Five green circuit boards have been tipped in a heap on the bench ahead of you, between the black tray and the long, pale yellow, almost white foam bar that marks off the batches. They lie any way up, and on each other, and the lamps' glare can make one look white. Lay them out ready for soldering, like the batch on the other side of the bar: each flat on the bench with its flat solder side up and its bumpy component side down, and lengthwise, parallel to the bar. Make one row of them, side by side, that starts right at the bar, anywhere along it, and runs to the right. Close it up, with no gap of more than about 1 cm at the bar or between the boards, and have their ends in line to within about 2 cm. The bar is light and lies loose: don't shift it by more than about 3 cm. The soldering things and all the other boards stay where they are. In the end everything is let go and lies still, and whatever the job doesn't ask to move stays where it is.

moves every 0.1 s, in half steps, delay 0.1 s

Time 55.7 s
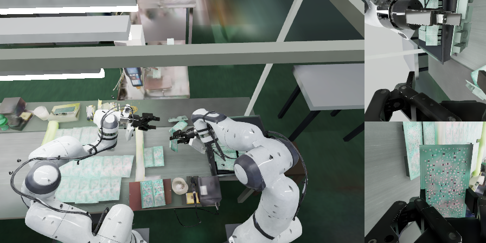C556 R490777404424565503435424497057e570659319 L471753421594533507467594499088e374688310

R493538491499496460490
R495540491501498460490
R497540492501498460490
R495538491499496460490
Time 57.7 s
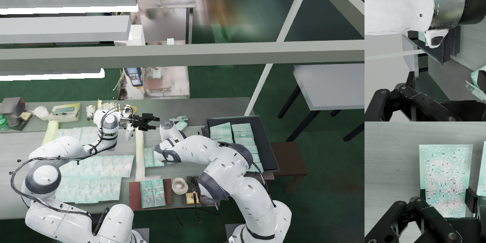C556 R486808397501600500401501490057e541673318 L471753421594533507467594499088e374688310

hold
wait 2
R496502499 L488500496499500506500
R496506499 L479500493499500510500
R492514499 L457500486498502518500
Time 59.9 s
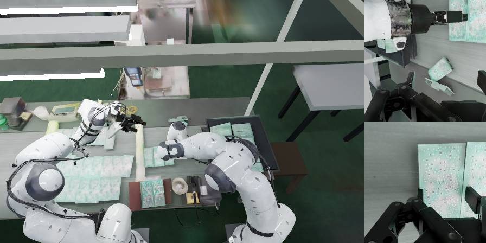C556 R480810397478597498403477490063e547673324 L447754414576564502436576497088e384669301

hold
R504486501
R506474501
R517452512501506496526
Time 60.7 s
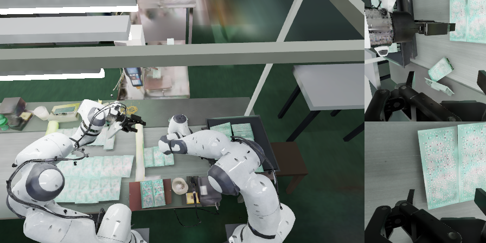C556 R485798405482598502402482505088e549670321 L447754414576564502436577497088e384669301

R514498560504528488500
R516496561504530488500
R516494561504530488500
R512494560502530486500
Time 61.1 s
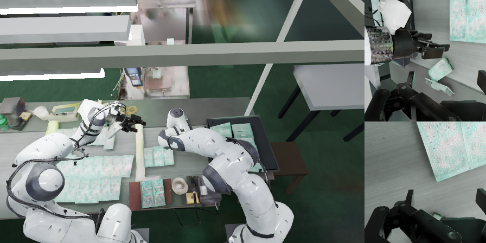C556 R488797418491599508404489526088e545675323 L447754414576564502436577497088e384669300

R512494562502530486500
R514494564504528486500
R514494560504528488500
R515494558504530488500
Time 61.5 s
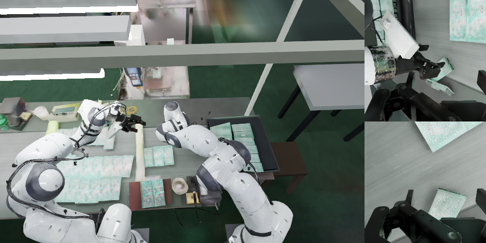C556 R491796430501599510412496547088e540682327 L447754414576564502436577497088e384669300

R513494554504526488500
R507498537501518492500
R504498529501514494500
R508498529501514494500
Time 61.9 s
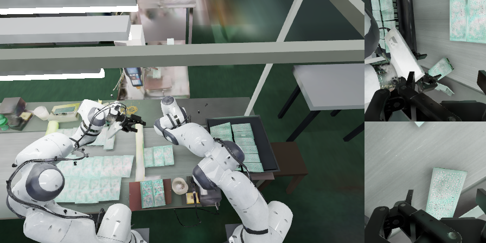C556 R493795439508599511420500560088e538690331 L447754414576564502436577497088e384669300

R508498529503512494500
R505500523501510494500
R504498517501508496500
R502498512501506496500
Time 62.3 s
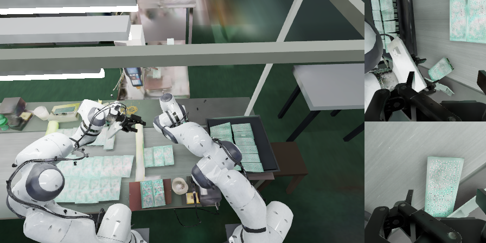C556 R494795443512599511425502566088e537695333 L447754414576564502436577497088e384669300

R504504513502504498500
R505508511500506498500
R504510513500506498500
R503506510
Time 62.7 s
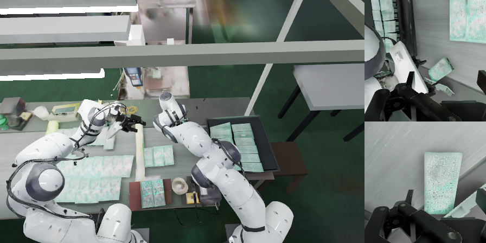C556 R495796446514598511427503569088e537698335 L447754414576564502436577497088e384669300

R499502504
hold
hold
hold
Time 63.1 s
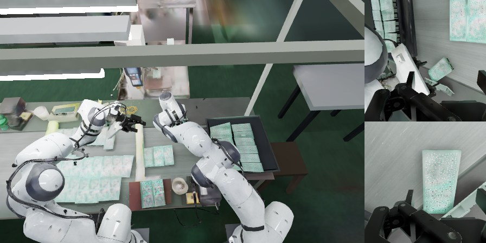C556 R495796446514598511428503569088e537700336 L447754414576564502436577497088e384669300

hold
R502514500502500500490
R502528500502500500490
R502550502504500502492
R501560506
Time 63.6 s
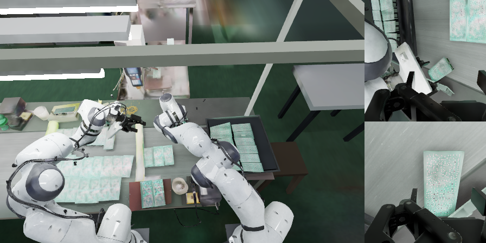C556 R495800446514598512428502569078e537701336 L447754414576564502436577497088e384669300

R503556506
R503546508
R501526506
R499516504
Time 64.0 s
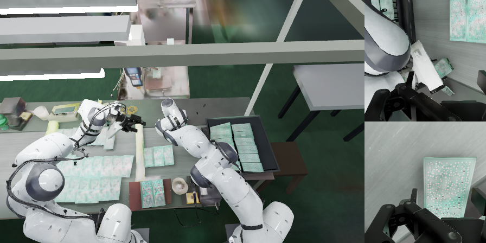C556 R496811447514598512428501569078e537705337 L447754414576564502436577497088e384669300

R498506502500500502460
R498504502500500502460
R498502504502500502460
R498502502502500502460
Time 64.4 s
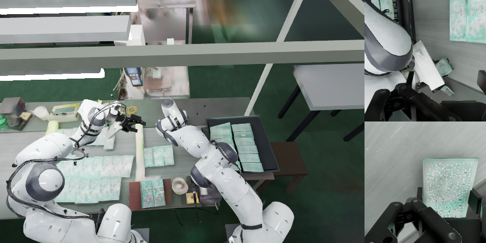C556 R496811448513598512428501569058e537706338 L447754414576564502436577497088e384669300

R498502500500500500460
R498502500500500500460
R499500494500500500460
R500498488
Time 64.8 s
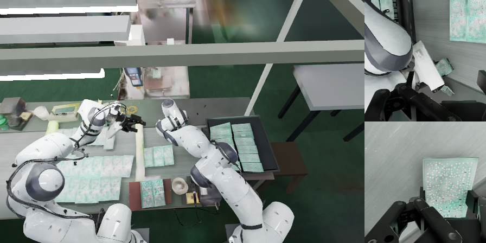C556 R496811448513598513428500569058e537705337 L447754414576564502436577497088e384669300

R500496472
R501494458
R504492452
R506490454
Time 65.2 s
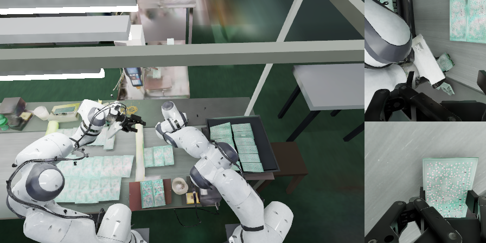C556 R496811440512599512428501569058e536700334 L447754414576564502436577497088e384669300

R506492467
R505494474
R507484481
R507472481
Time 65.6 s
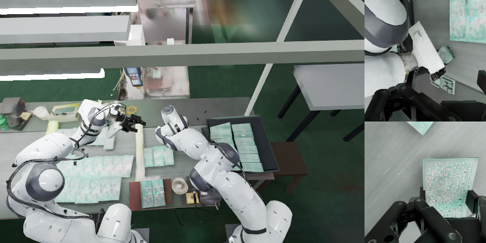C556 R496810434512598512428500569058e535692329 L447754414576564502436577497088e384669300

R507458465500490500490
R508456451500482500490
R510468441502474500490
R512480441502468500490
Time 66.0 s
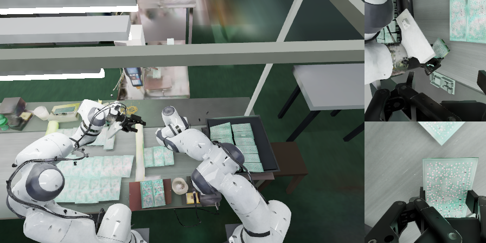C556 R497801425511599514420500560058e537682324 L447754414576564502436577497088e384669300

R513494445500464500490
R513496449500464500490
R510494453502464500490
R510496451502464500490
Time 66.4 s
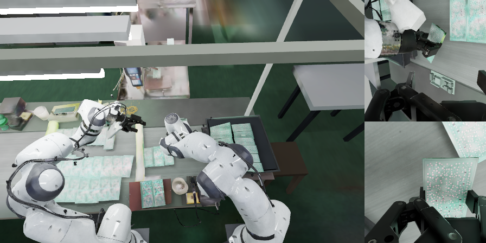C556 R498801414507598516407501536058e542672318 L447754414576564502436577497088e384669300

R512496451500464500490
R510496451500462500490
R508498453500462502490
R510500455502466502490
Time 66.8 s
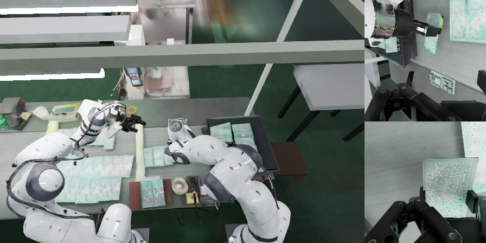C556 R500801405503599517401501512058e546667314 L447754414576564502436577497088e384669300

R510500473502480500490
R507506481500486500490
R502512484500486500490
R504516482500486502490
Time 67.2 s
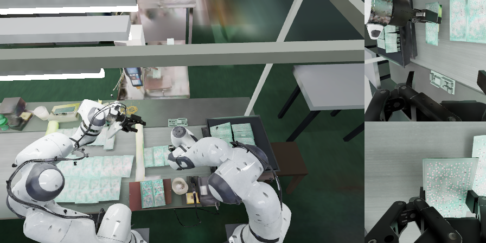C556 R501802399500598517400501497058e549664313 L447754414576564502436577497088e384669300

R506512487500488500490
R503506490500492500490
R500504498
R500510500
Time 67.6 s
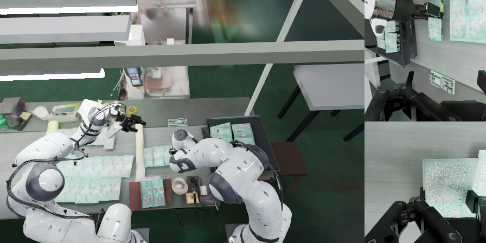C556 R501804396499599517401501490058e549664313 L447754414576564502436577497088e384669300

R502514502
R500516502
R500508502
hold
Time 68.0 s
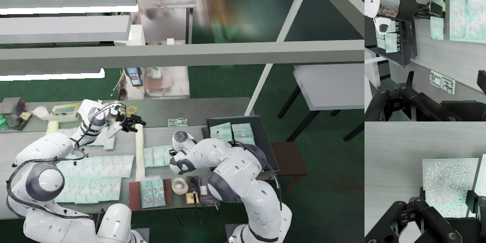C556 R501807396499598517401501489058e548665314 L447754414576564502436577497088e384669300

R499498504
hold
hold
hold
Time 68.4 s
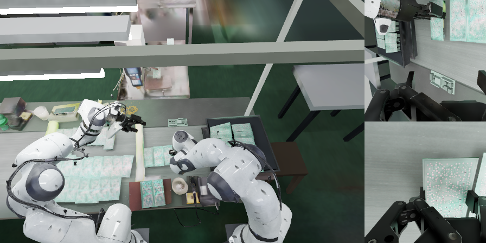C556 R501807396498598517401500489058e548665315 L447754414576564502436577497088e384669302

hold
R498502500 L505506507504506502500
R496506499 L512514516507512505500
R490514499 L524526531513522508500
R488520500 L529534542517528510500
R488516502 L528538546519530512500
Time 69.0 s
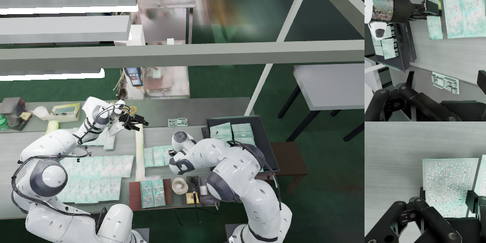C556 R500809396499599517401500489058e547666315 L451757417574568499433573511088e385672306

R492510501 L527534544519532512500
R496504501502502500514 L527534542517532512500
R498502500500502500506 L527536544517530510500
R500502500500500500506 L527538544517530510500
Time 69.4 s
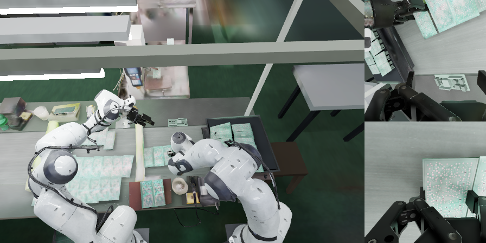C556 R499811396498598517401500490064e546668316 L458765427565575493433562540088e389680320

L525536542517530512500
R499500504499500506500 L527536542518530514500
R499496506500500514500 L529534544519530512500
R502492512499500526500 L527536542517530512500
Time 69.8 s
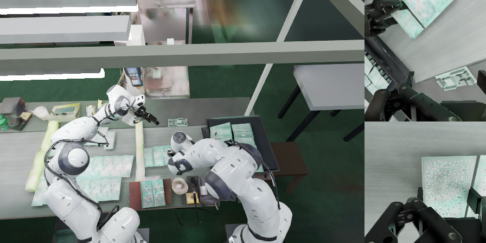C556 R498810397494598517401496490064e549667318 L465772435556582490439549562088e396686330

R502488512496500534500 L525538544517530512500
R494492511497498526500 L527538544519530512500
R485496506498498516500 L529536544519530512500
R475502493 L527536544517530512500
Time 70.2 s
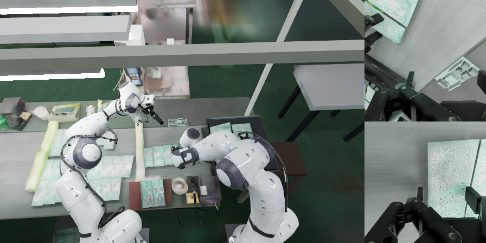C556 R498808399477596515403479490064e557667324 L471780444547588490452534581088e404693339

R482502496 L527536544517530512500
L529538544519530512500
L527538544519530512500
R504490501 L527536544519530512500
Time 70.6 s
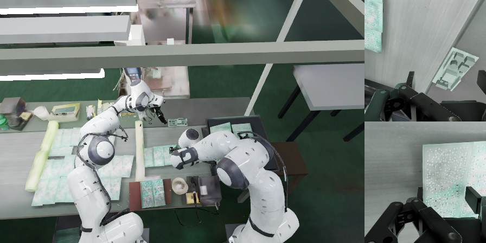C556 R496808399476596515403477490064e558666324 L477787452537593493470519594088e414701345

R506478501 L527536544518530514500
R516452502500500502500 L529538542518530514500
R524438503499500506500 L529540544519530512500
R533434508496498516525 L518534531511518507500
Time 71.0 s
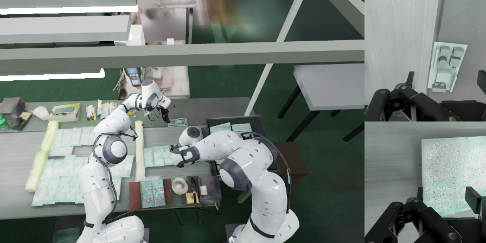C556 R498800400474595515404475490064e563663322 L483794460528596499492503600088e423708349

R535440511493498523525 L510528519505508505500
R529456512495498522522 L501516508503506504500
R527456512495496524512 L501508504
R521454509495498526500 L502504502
